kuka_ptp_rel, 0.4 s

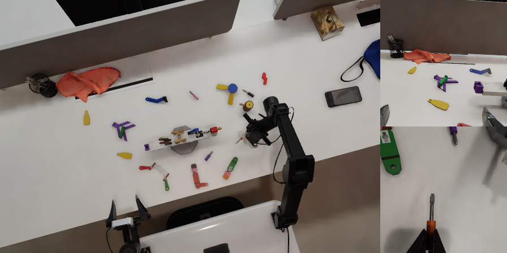R joints -8 126 98 -76 -38 -134, 379 -249 53, -14 63 -77, 87 44 20, 8. L joints -2 2 1 1 0 -3, 247 292 174, 100 -5 -2, -4 -100 5, 88. Camera 277 27 1353, 16 -4 -99, -26 -97 0

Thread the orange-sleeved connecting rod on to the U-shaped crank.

R: PTP_REL {A1 14.54, A2 -11.63, A3 -7.88, A4 5.33, A5 19.32, A6 37.71}
R: GRIP(0.0)
